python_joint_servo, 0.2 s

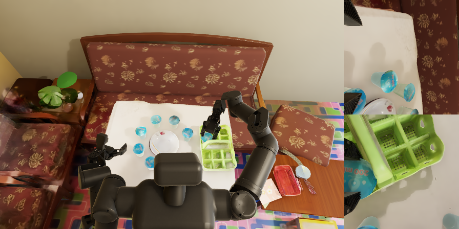R joints 81 -147 -52 -62 -15 -47 64, 456 -190 83, -25 9 -97, 37 93 0, 53. L joints 21 12 28 -153 -6 73 -49, 375 328 150, 78 -23 -58, -26 -96 3, 108. Camera -140 2 1232, 55 2 -84, 4 -100 0
right.servo_j([1.410, -2.570, -0.905, -1.078, -0.255, -0.826, 1.122])
right.gripper.move(0.053)
left.servo_j([0.364, 0.207, 0.486, -2.673, -0.098, 1.276, -0.847])
left.gripper.move(0.108)

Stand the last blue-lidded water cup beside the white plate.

right.servo_j([1.346, -2.553, -0.912, -1.104, -0.318, -0.831, 1.193])
right.gripper.move(0.042)
